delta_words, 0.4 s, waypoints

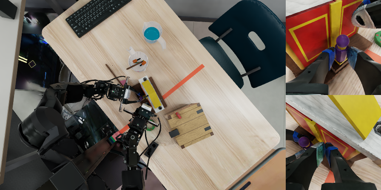R 19 990 23, 33 59 73, 90 3 -43, 0. L -10 1022 50, 93 29 -22, -23 -1 -97, 19. Camera 1074, 0 100 6, 100 0 0

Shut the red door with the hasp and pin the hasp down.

R tipaway 0 L down 1 open 17
